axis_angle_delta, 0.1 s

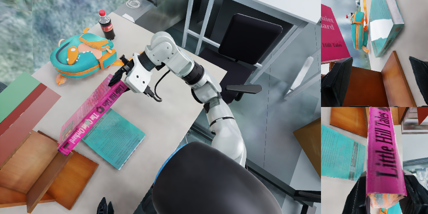R 340 -67 283, 35 77 -53, 68 18 71, 27. L 170 180 85, 71 -67 -24, -17 17 -97, 67. Camera 86 30 672, 29 -32 -90, -74 -67 0

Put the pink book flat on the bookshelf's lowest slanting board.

right position: 0.6 3.2 -1.5; rotation: 0.67 0.21 0.72 7.0; gripper: 0.0
left position: 0.0 0.0 0.0; rotation: 0.55 0.71 0.44 0.1; gripper: 6.8
